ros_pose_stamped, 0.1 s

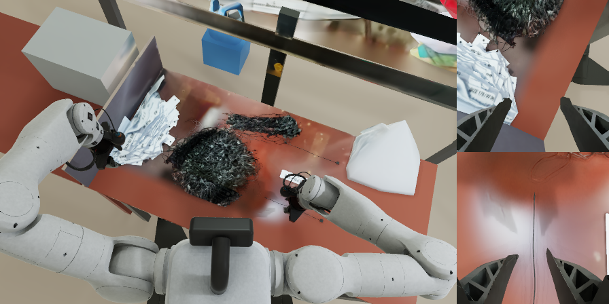R 251 -232 36, 8 23 -97, 94 -35 0, 39. L 350 337 222, 1 -17 -98, -100 -8 0, 60. Camera -26 -8 1203, 38 -1 -93, 2 -100 2
right_pose: {position: {x: 0.2510, y: -0.2319, z: 0.0360}, orientation: {x: -0.815, y: -0.566, z: -0.101, w: 0.070}}
right_gripper: {position: 0.0385}
left_pose: {position: {x: 0.3496, y: 0.3368, z: 0.2223}, orientation: {x: 0.732, y: -0.676, z: 0.063, w: 0.061}}
left_gripper: {position: 0.0603}

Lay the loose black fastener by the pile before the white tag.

right_pose: {position: {x: 0.2579, y: -0.2372, z: 0.0471}, orientation: {x: -0.814, y: -0.565, z: -0.112, w: 0.078}}
right_gripper: {position: 0.0397}
left_pose: {position: {x: 0.3495, y: 0.3367, z: 0.2223}, orientation: {x: 0.731, y: -0.676, z: 0.062, w: 0.061}}
left_gripper: {position: 0.0605}
